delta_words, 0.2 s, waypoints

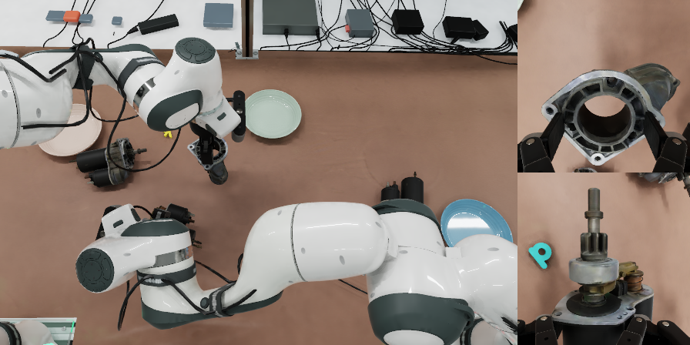R -219 865 272, 5 88 46, 29 -46 84, 63. L -108 792 481, -3 100 3, 4 3 -100, 79. Camera 951, 3 89 46, 100 -3 0

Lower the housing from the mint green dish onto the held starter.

R right 4 up 31 away 8 tipaway 1 tipright 1 close 40 L right 2 up 13 near 4 tipnear 2 tipright 1 close 12
